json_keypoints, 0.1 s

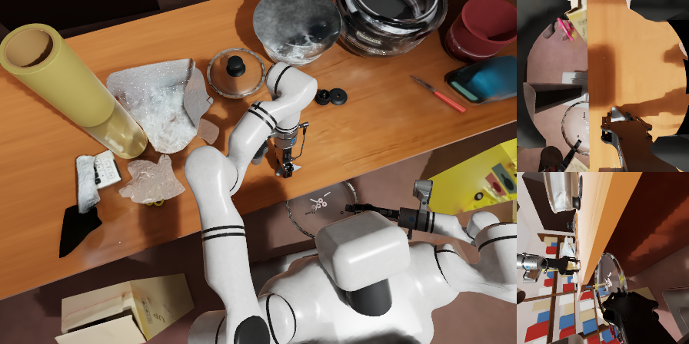R 176 -142 -75, 46 80 -38, -18 -34 -92, 8. L 326 28 18, -17 -1 -98, 98 7 -17, 45. Camera 94 164 801, 29 -8 -95, -26 -97 0
{"right": {"points": [120.7, -238.5, -28.8, 178.7, -137.7, -61.5, 173.5, -147.2, -87.7]}, "left": {"points": [346.7, 29.6, 136.7, 358.2, 30.6, 12.8, 293.9, 25.9, 24.1]}}

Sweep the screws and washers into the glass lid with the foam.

{"right": {"points": [112.6, -290.6, -29.7, 173.1, -193.3, -66.6, 169.1, -199.9, -85.1]}, "left": {"points": [347.3, 30.4, 138.2, 358.8, 31.6, 14.3, 294.2, 26.7, 25.7]}}
